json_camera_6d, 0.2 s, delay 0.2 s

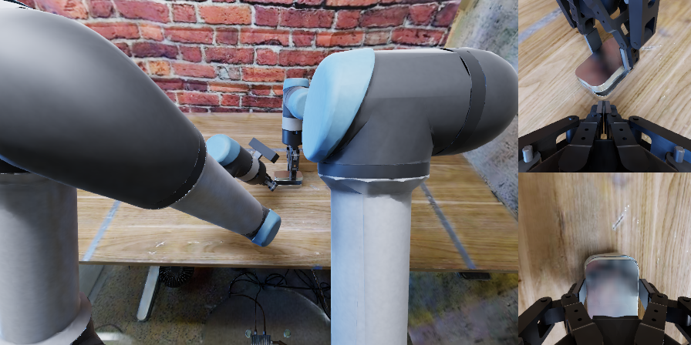R 112 1 841, 1 92 40, -1 40 -92, 60. L 34 32 792, 43 29 85, 67 54 -52, 1. Camera 653, -1 -69 -73
{"right": {"position": [0.112, 0.001, 0.841], "rotation": [1.000, -0.002, -0.011, -0.009, 0.400, -0.917], "gripper": 0.060}, "left": {"position": [0.034, 0.032, 0.792], "rotation": [0.608, -0.793, -0.038, 0.667, 0.536, -0.518], "gripper": 0.001}}

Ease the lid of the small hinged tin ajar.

{"right": {"position": [0.113, -0.004, 0.843], "rotation": [1.000, -0.001, -0.011, -0.010, 0.268, -0.963], "gripper": 0.045}, "left": {"position": [0.035, 0.030, 0.793], "rotation": [0.607, -0.794, -0.041, 0.668, 0.537, -0.515], "gripper": 0.000}}
